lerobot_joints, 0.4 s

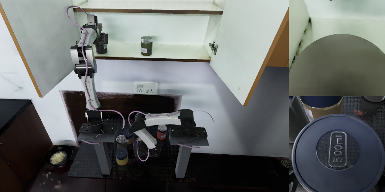R joints 81 195 67 77 37 36, 147 26 82, 68 40 -62, 52 -85 2, 89. L joints 7 95 106 -42 2 1, 475 315 788, 86 7 -51, 8 -100 0, 77. Camera -650 -41 1141, 81 4 -58, 5 -100 0
{"right_j1.pos": 81.1, "right_j2.pos": 194.6, "right_j3.pos": 67.2, "right_j4.pos": 76.7, "right_j5.pos": 37.5, "right_j6.pos": 35.5, "right_grip.pos": 99, "left_j1.pos": 7.4, "left_j2.pos": 94.7, "left_j3.pos": 106.0, "left_j4.pos": -42.1, "left_j5.pos": 2.3, "left_j6.pos": 1.4, "left_grip.pos": 86}

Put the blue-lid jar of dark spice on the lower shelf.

{"right_j1.pos": 81.2, "right_j2.pos": 193.9, "right_j3.pos": 67.1, "right_j4.pos": 77.0, "right_j5.pos": 37.5, "right_j6.pos": 35.7, "right_grip.pos": 100, "left_j1.pos": 7.4, "left_j2.pos": 94.7, "left_j3.pos": 106.0, "left_j4.pos": -42.1, "left_j5.pos": 2.3, "left_j6.pos": 1.4, "left_grip.pos": 41}
